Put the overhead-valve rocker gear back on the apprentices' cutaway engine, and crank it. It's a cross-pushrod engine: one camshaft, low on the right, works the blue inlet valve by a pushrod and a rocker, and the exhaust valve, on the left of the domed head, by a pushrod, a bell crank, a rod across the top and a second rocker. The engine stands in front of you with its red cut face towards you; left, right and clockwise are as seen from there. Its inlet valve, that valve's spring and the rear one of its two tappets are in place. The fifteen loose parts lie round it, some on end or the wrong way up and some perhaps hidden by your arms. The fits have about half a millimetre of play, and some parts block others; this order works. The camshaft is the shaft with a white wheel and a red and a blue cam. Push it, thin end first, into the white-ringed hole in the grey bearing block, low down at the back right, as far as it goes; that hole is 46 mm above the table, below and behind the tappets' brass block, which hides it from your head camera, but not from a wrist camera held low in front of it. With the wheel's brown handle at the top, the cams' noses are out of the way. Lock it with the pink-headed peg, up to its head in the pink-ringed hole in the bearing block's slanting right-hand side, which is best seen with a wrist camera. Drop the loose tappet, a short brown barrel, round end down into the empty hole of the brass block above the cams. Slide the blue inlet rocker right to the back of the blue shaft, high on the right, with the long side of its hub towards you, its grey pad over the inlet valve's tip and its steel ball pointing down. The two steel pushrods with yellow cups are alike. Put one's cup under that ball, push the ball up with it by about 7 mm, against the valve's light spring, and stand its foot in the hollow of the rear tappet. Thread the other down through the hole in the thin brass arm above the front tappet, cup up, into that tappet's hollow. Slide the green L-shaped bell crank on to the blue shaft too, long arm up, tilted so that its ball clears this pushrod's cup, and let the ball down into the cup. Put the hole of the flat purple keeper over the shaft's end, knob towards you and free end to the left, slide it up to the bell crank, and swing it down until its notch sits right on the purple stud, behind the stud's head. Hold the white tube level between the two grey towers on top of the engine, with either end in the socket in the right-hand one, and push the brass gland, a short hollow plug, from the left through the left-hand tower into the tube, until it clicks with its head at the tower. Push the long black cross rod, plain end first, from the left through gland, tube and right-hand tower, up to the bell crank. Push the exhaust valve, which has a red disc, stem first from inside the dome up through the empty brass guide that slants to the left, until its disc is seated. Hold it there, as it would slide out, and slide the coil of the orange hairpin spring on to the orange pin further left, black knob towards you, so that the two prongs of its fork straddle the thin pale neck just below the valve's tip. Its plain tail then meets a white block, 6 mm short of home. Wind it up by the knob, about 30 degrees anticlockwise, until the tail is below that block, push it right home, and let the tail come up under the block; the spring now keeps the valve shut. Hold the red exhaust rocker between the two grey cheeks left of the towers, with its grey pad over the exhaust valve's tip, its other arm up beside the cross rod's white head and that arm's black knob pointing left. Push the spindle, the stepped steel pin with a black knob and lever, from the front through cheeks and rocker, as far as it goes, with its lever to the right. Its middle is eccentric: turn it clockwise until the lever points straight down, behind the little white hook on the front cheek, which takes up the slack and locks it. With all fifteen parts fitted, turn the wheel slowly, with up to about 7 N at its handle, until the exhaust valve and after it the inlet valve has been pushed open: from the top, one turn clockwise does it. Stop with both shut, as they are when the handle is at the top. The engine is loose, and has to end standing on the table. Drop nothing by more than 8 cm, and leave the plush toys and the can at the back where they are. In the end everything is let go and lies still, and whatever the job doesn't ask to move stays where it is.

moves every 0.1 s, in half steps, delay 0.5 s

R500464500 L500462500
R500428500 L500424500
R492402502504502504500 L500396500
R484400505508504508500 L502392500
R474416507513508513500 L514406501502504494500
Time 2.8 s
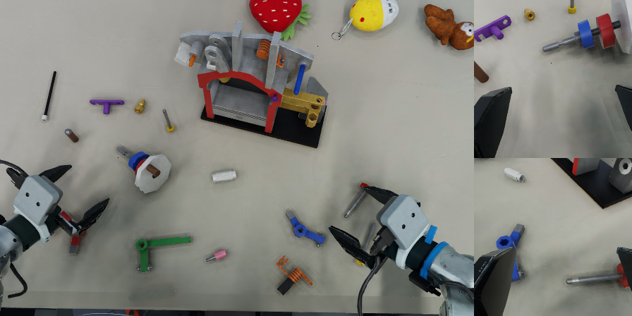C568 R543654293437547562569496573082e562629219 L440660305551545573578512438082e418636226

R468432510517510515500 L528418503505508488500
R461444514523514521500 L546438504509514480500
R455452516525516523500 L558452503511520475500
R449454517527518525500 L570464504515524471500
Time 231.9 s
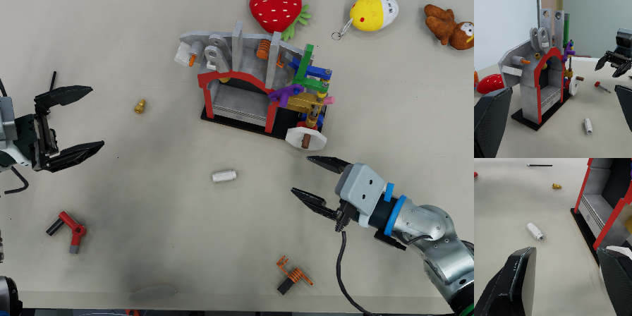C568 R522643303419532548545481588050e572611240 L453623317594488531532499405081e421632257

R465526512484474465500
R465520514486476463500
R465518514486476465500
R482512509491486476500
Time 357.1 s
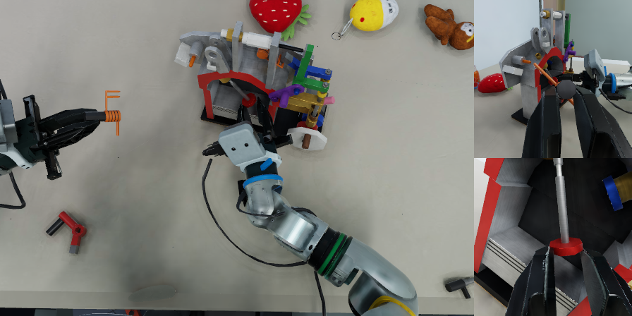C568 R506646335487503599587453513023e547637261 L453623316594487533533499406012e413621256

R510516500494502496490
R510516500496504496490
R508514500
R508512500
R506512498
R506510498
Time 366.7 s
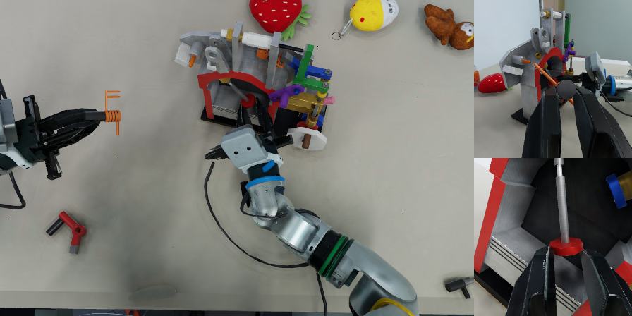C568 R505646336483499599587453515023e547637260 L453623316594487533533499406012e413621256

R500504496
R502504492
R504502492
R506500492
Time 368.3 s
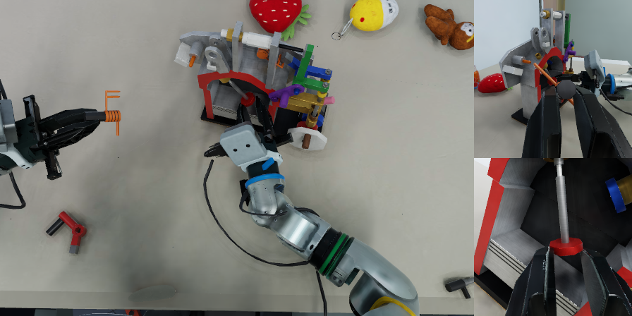C568 R505646336483501599587454515023e547637261 L453623316594487533533499406012e413621256

R502500494
R500500496
R498498498
R498496500
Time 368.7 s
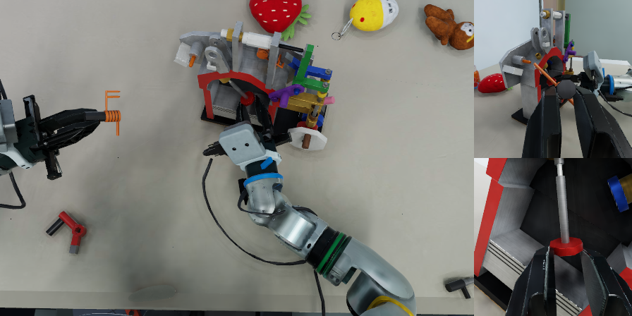C568 R505646336485501599587454514023e546637261 L453623316594487533533499406012e413621256

R496494500
R494490500
R494492500
R494492500
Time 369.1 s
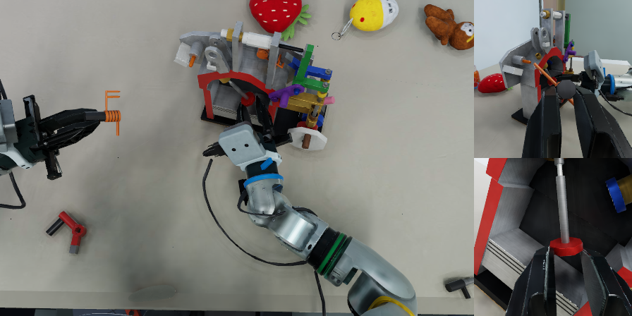C568 R505646336485501599587453514023e547637261 L453623316594487533533499406012e413621256

R496492500
R494492500
R494492500
R496492500
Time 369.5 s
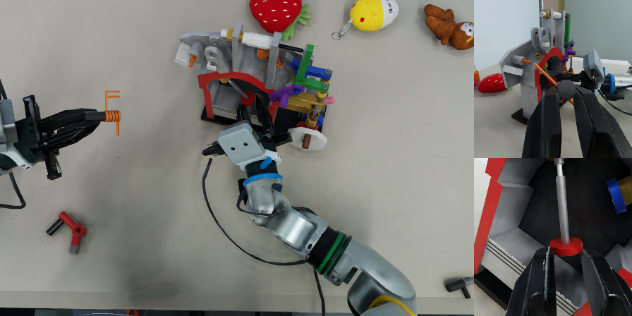C568 R505646336486502599587452514023e547637261 L453623316594487533533499406012e413621256

R496492500
R496492500
R496492500
R496492500
R496492500
R496494500
hold
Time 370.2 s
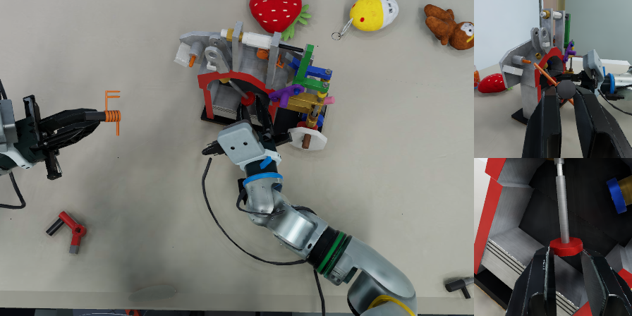C568 R505646336486503599587452514023e547637261 L453623316594487533533499406012e413621256

hold
hold
R498496500
R494490500
R492486502
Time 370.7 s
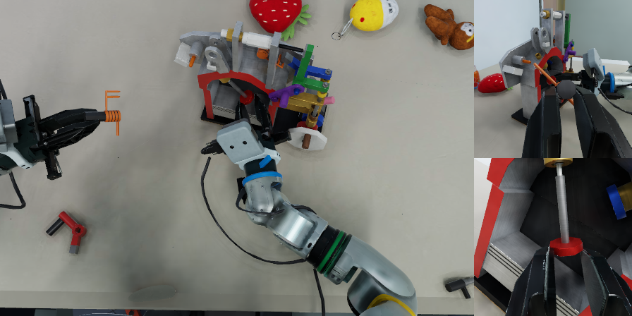C568 R505645336485502599587453514023e546637262 L453623316594487533533499406012e413621256

R490486502498502500490
R492488502
R488484503496502500490
R484480503
R482474503
R482474503
R482476503504496504490
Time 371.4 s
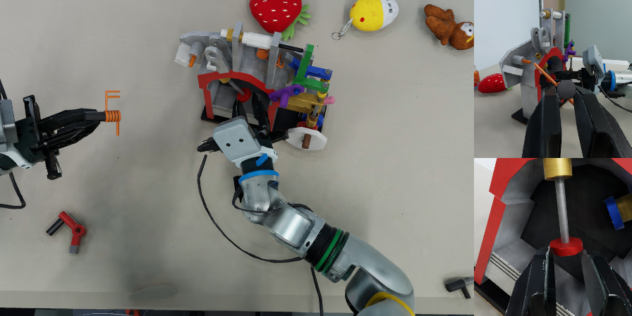C568 R504643337487503599587453513023e546636263 L453623316594487533533499406012e413621256

R482476503504494504490
R484476503506494504490
R482476501506494504490
R480476501506494504490
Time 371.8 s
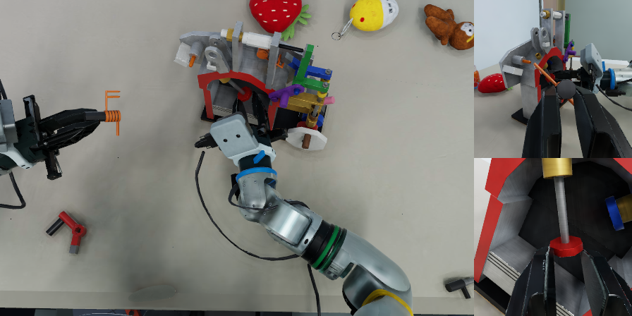C568 R504643337489507599587452513023e545636264 L453623316594487533533499406012e413621256

R484476503506494504490
R484478501506494504490
R484478501506494504490
R484478501506494504490
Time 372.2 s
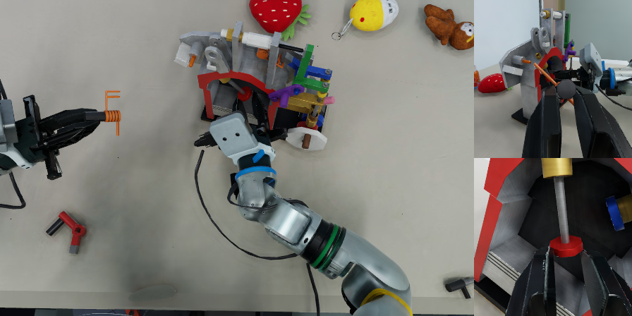C568 R504643337490508599587452512023e545636264 L453623316594487533533499406012e413621256

R484478501506494504490
R484478501506494504490
R484478501506494504490
R484478501506494504490
R484478501506494504490
R484478501506494504490
R488482501506494504490
R490486499506494504490
R494490498506494506490
R496494496506494506490
R498498496506494504490
R500502496504496502490
hold
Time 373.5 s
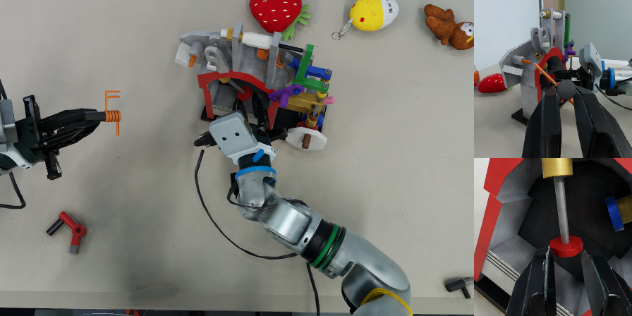C568 R504643337490508599586451513023e545636264 L453623316594487533533499406012e413621256

R502504498
R504506498
R506510498
R506510498
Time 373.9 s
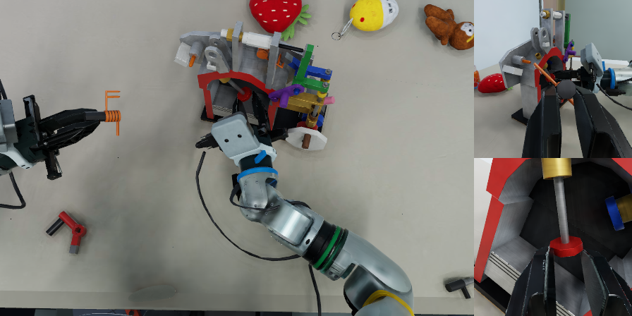C568 R504643337487505599587453514023e545636263 L453623316594487533533499406012e413621256

R506510498
R506510500
R504508500
R504508500
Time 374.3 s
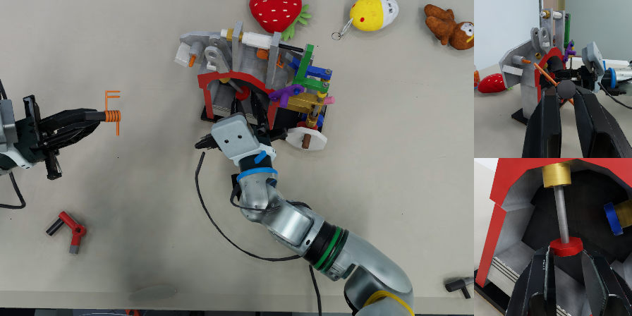C568 R503642337486504599588454514023e546636263 L453623316594487533533499406012e413621256

R508502502502504498486
R518494507504508500500
R518494505504508500500
R516494505502508500500
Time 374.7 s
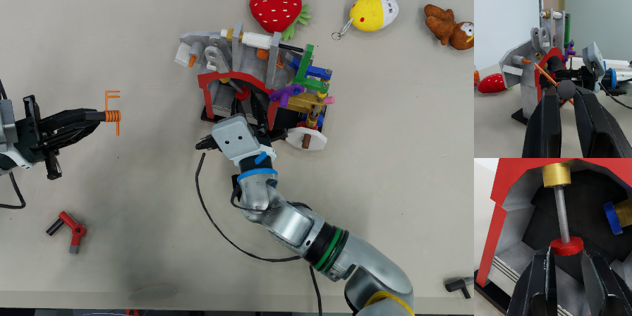C568 R503643336485505599587454516014e546636263 L453623316594487533533499406012e413621256

R516494505502508500500
R514498503502506500500
R510500501500504498500
R508502502502502500500
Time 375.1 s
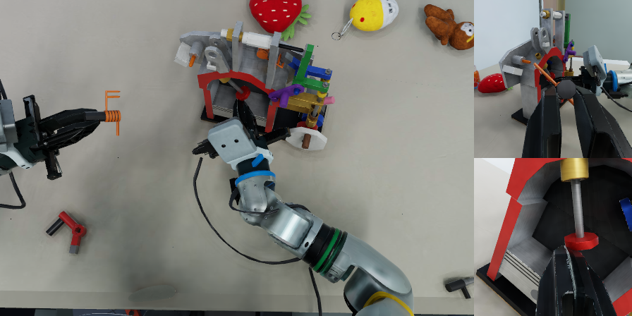C568 R501644336483506598587454518000e546637263 L453623316594487533533499406012e413621256

R506502502504500500500
R508502502508500502500
R510502501512498501500
R512500501516498503500
R514500501516500503500
R516498501516500503500
R516498501516502505500
R518498501518502505500
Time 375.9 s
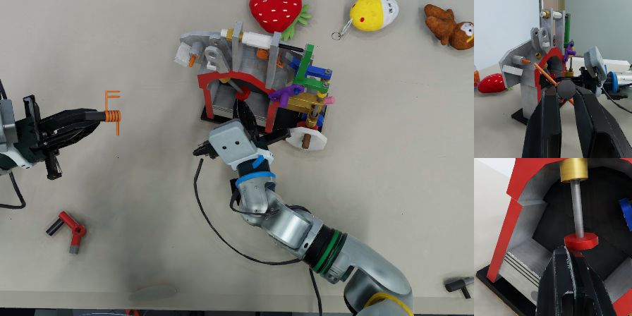C568 R501644336481502598587454517000e546637262 L453623316594487533533499406012e413621256

R520498503518504507500
R522496503518504507500
R524496505516504507500
R522496505512506505500
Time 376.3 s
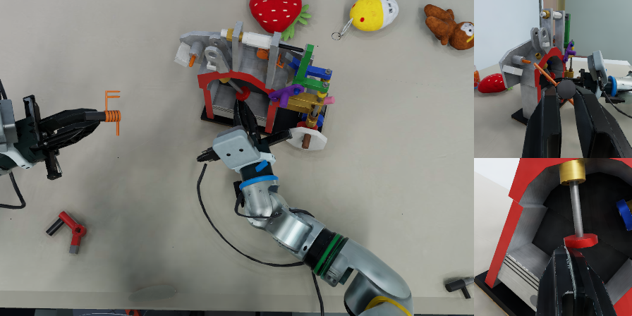C568 R501644335477492597587454516000e545638261 L453623316594487533533499406012e413621256

R522496505506508506500
R522496505502508504500
R522496505500508504500
R522496505500508504500
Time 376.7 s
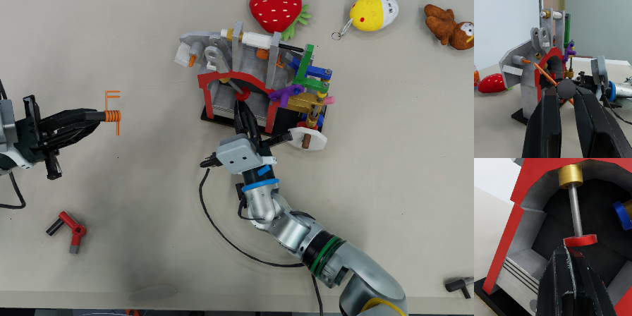C568 R501644335475481595588454514000e544639260 L453623316594487533533499406012e413621256

R522496505500510506500
R522496505500510506500
R522496507500510504500
R522496505500508504500
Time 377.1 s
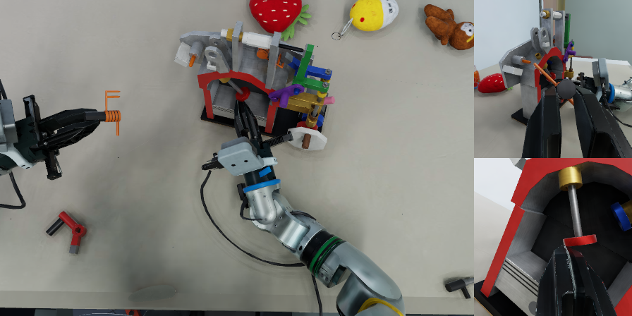C568 R501644335474479594588454514000e543640260 L453623316594487533533499406012e413621256

R522496505500510506500
R522496505500510506500
R522496507500510504500
R522496507500510504500
R522500507500510506500
R524500507500510506500
R524502507500510506500
R524504509498510504500
R524506509498510504500
R526508509498510504500
R526508509498510502500
R526508509498510502500
R524508509496512502500
R524506509496512502500
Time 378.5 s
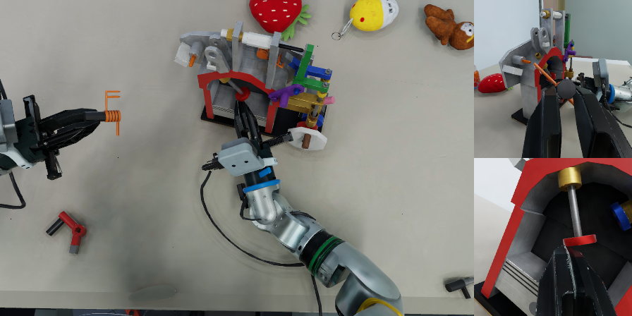C568 R501644335474478594588455514000e543640260 L453623316594487533533499406012e413621256

R524506509496512502500
R524506509496510502500
R524506509496510502500
R524506509496510502500
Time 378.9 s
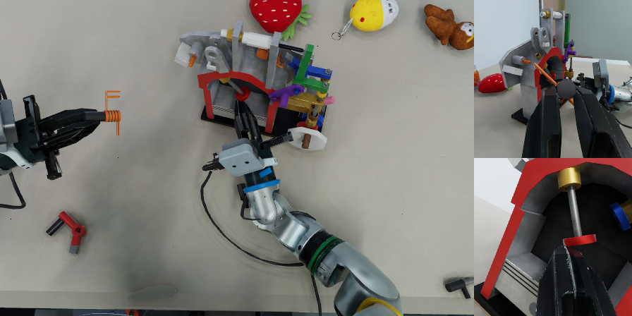C568 R501644335474476594588455513000e543640260 L453623316594487533533499406012e413621256

R524506509496510502500
R524506509496510502500
R524506509496510502500
R526506509496510502500
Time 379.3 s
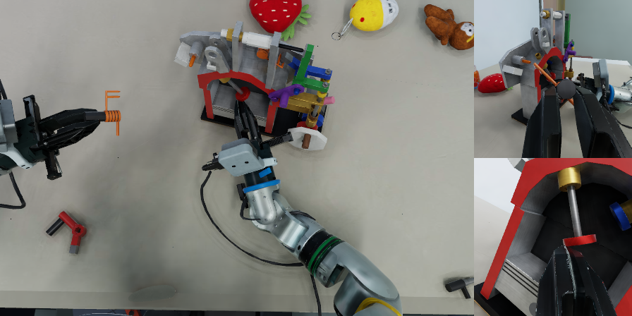C568 R501644335474477594588455513000e543640260 L453623316594487533533499406012e413621256

R524506509496510502500
R524506509496510502500
R524504509496510502500
R523502511496510502514
R521502511496510502506
R516504509494508502500
R510506505494506502500
R512506507496508504500
R510506507496508504505
R510506507496508502507
R508508506496506500505
R502510504
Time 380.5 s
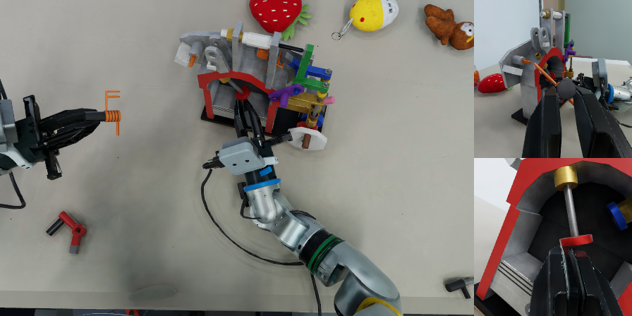C568 R502643335475477594588454512005e543640260 L453623316594487533533499406012e413621256

R502510504494502500500
R502510504494502500500
R502510504
R502510504
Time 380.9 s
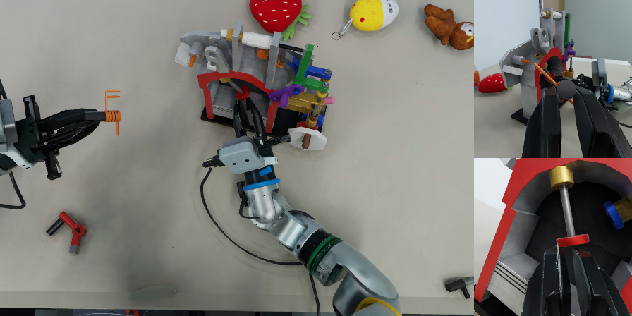C568 R502643336478476594589455510012e542640260 L453623316594487533533499406012e413621256

R502510504
R502510504
R502510504
R502508502
R502508502
R502508500
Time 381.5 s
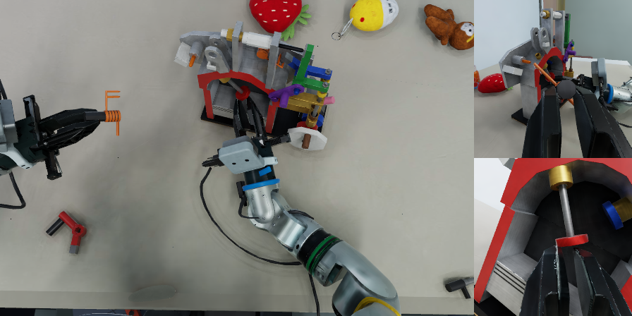C568 R502643336478476595589455509012e542640261 L453623316594487533533499406012e413621256

R502506500
R502506500
R502506500
R502506500
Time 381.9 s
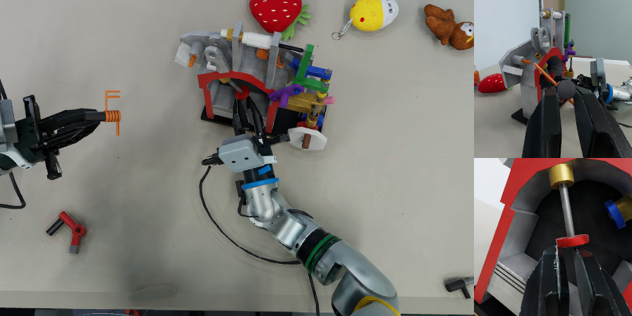C568 R502643336479477595589456510012e542640261 L453623316594487533533499406012e413621256

R502506500
R502506500
R502504500
hold
R478500491500490500500
R478500491500490502500
R482500493500492502500
R488498495
R492496496
